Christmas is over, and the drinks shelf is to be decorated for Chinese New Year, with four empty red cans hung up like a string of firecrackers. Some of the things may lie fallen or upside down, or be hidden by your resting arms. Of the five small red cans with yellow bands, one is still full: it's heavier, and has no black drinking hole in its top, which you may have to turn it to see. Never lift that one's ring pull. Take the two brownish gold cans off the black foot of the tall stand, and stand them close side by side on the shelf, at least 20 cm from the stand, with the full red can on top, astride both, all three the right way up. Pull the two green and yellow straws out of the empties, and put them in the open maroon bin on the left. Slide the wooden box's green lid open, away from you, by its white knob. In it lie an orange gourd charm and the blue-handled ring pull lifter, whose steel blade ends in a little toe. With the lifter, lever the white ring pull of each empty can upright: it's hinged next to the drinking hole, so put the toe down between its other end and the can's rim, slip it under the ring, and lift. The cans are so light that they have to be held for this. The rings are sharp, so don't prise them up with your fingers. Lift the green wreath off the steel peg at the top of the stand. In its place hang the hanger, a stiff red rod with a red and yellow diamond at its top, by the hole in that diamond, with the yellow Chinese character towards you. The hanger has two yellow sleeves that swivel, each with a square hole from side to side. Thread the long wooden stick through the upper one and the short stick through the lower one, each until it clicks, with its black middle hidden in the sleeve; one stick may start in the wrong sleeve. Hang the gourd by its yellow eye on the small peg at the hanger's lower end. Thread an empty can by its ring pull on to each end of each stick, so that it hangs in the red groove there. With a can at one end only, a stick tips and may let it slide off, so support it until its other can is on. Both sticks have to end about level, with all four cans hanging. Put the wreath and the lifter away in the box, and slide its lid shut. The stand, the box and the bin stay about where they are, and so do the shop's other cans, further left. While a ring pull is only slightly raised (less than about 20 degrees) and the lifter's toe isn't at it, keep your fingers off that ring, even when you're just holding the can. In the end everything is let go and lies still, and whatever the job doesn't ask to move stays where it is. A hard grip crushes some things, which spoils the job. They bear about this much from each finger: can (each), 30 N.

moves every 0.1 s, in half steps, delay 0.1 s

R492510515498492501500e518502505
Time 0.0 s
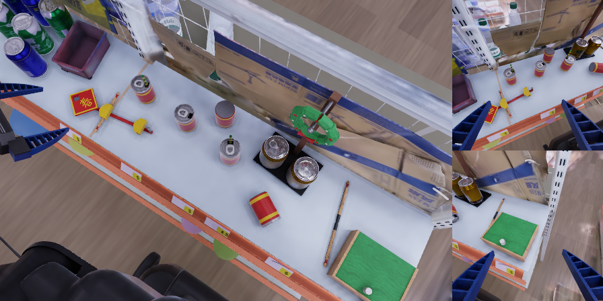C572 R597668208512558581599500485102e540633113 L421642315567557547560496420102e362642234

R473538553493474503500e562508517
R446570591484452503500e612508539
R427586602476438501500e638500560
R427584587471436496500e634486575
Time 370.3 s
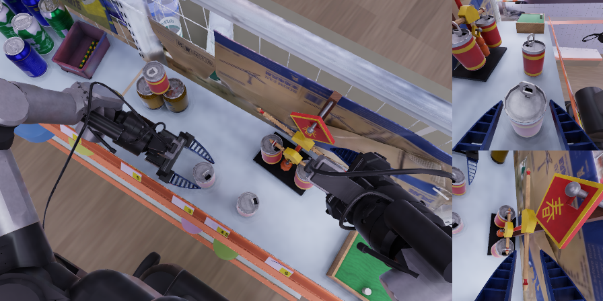C572 R550650293481573566551450570035e590612190 L490699296582537457454500411063e407617301

L500500500500500500486
L500500500500500500486
L500500500500500500486
L500500500500500500486
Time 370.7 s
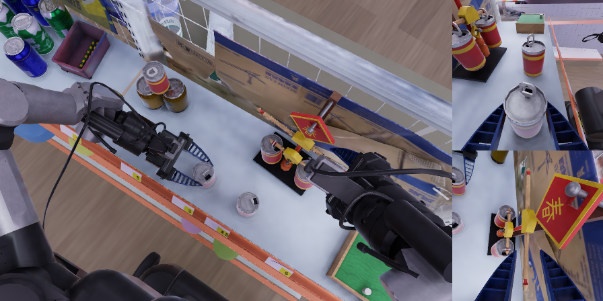C572 R550650293481573566551450570035e590612190 L490699296582537457454500411052e407617301

L500500500500500500493
L500500500500500500493
L500488500500500500493
L500476500
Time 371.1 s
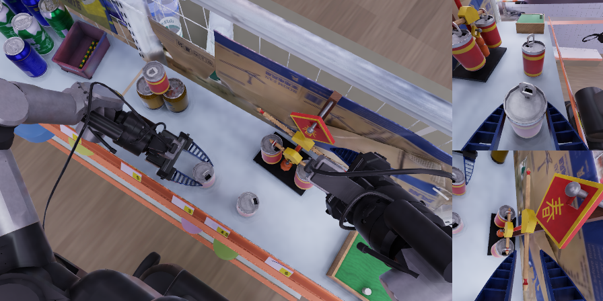C572 R550650293481573566551450570035e590612190 L490698296582537457454500411052e407616301

L500468500
L500482500
L500494500
hold
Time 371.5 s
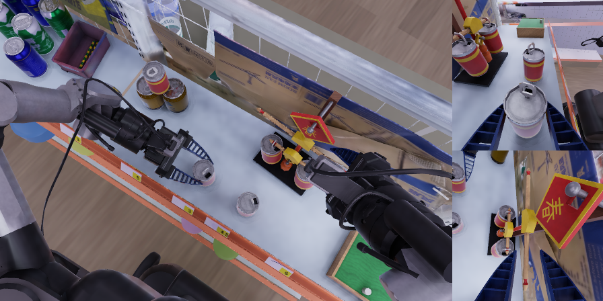C572 R550650293481573566551450570035e590612190 L490694296582537457454500411052e406613300

hold
L513488518501498502490e510492502
L549456565500490504490e538472504
L593406615499480503490e569448504
L619360631502478499490e583430497
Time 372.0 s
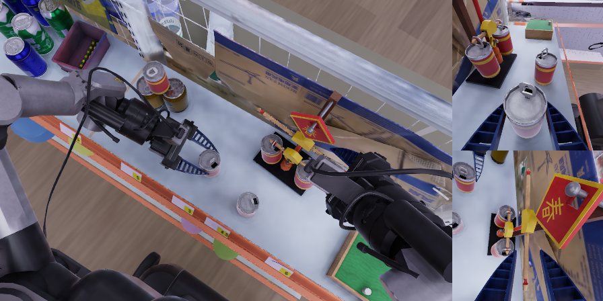C572 R550650293481573566551450570035e590612190 L500685308585538463461496408052e412609300

L614344611507480497490e575426486
L578378569508488494490e549446483
L533444526505496497490e522476491
L505492506
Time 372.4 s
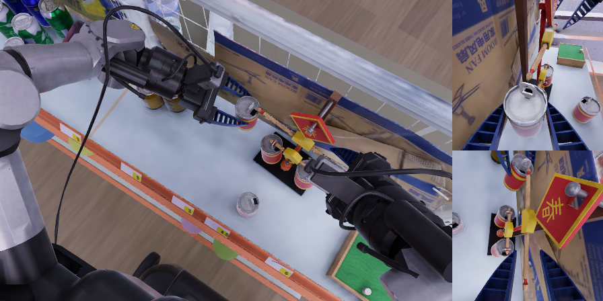C572 R550650293481573566551450570035e590612190 L516662323589537472470500405052e423599299

hold
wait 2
R475512481497490504500e503510496
R432528442493476508500e507530483
R426534429493474508500e509534478
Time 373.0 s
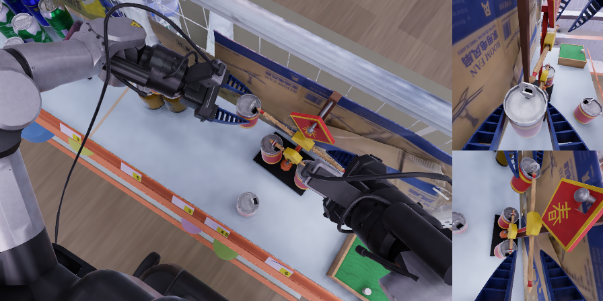C572 R544652288474574563546452575035e591613189 L516663323589537473470500405052e423598299

R460520459495486504500e505520487
R493508490
hold
hold
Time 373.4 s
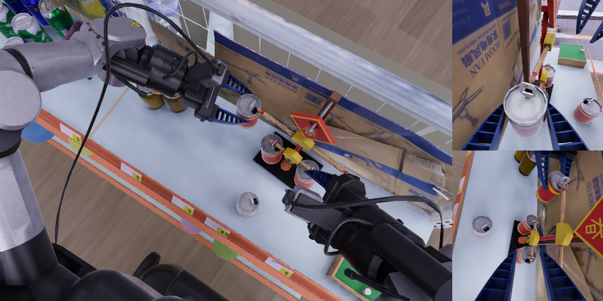C572 R539654283470574559542454579035e592618187 L516663323589537473470500405052e423598299

hold
R496514500497498504500e502510504
R485544496491496513500e503534510
R471582490481492525500e503568514
R460612482475490536500e501596515
R452624474473492544500e494616505
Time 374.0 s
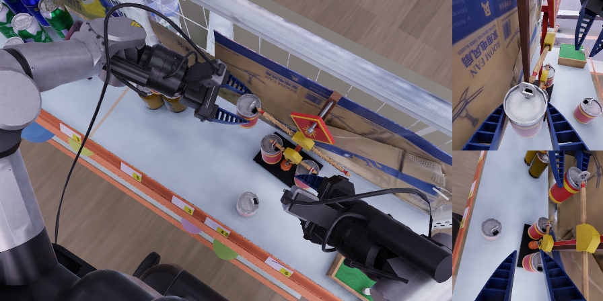C572 R533668281455574549542469585035e591629188 L516663323589537473470500405052e423598299

R449620469473496549500e484622494
R451604468478500546500e477614485
R462582472483502537500e476592478
R473552482489502523500e481558485
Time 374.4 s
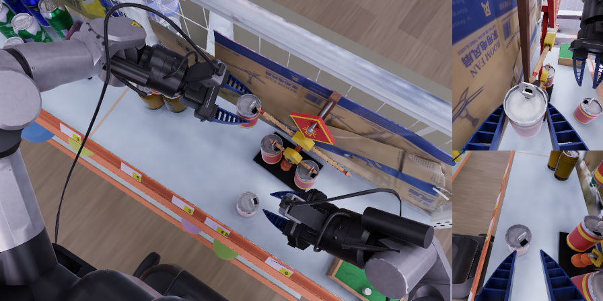C572 R524689275433564537545496589035e589648187 L516663323589537473470500405052e423598299

R489522492494502512500e492524493
R497504499
hold
hold
